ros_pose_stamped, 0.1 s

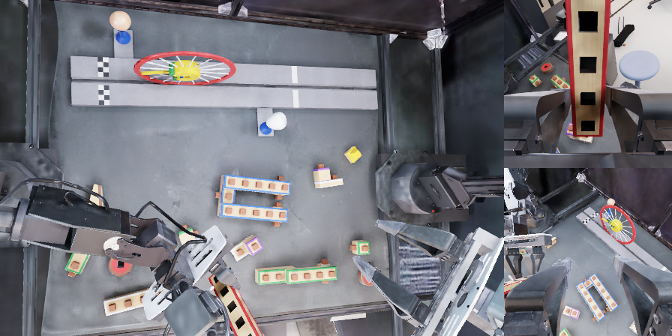R -67 -56 486, 55 66 -51, 77 -63 1, 42. L -161 79 286, -53 -71 -45, -69 68 -25, 31. Camera -4 197 870, 7 -27 -96, -2 -96 27
right_pose: {position: {x: -0.0674, y: -0.0557, z: 0.4863}, orientation: {x: -0.786, y: -0.373, z: -0.447, w: 0.208}}
right_gripper: {position: 0.0422}
left_pose: {position: {x: -0.1606, y: 0.0788, z: 0.2856}, orientation: {x: 0.270, y: -0.808, z: 0.298, w: 0.431}}
left_gripper: {position: 0.0311}

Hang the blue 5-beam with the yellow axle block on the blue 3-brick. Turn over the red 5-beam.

right_pose: {position: {x: -0.1217, y: -0.0295, z: 0.4271}, orientation: {x: -0.745, y: -0.391, z: -0.515, w: 0.165}}
right_gripper: {position: 0.0426}
left_pose: {position: {x: -0.1603, y: 0.0762, z: 0.2939}, orientation: {x: 0.270, y: -0.802, z: 0.306, w: 0.436}}
left_gripper: {position: 0.0000}
